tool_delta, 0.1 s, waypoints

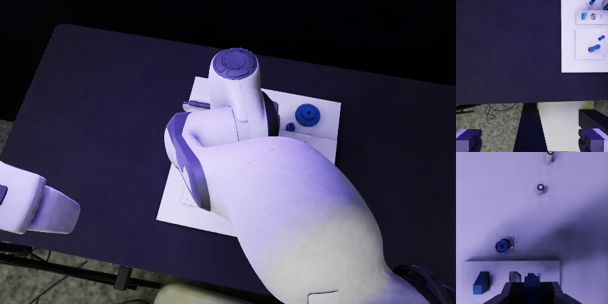R 10 739 302, 0 100 -2, 98 0 -21, 12. L -290 493 87, 1 100 -2, 98 -1 -21, 78. Camera 807, 0 94 33, 100 0 0

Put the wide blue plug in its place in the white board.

R485485498500503499488 L500500500500500500501
